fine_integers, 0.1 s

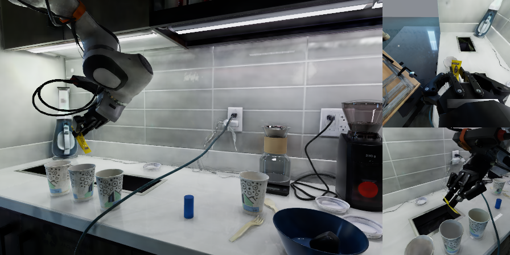R 314 412 234, -46 64 -61, 81 59 0, 23. Camera 254 -402 327, 52 85 -10, 85 -53 0
31407,41192,23438,-10340,-20301,-5091,2286

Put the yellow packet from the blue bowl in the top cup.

28854,44843,23149,-10353,-20341,-5057,12
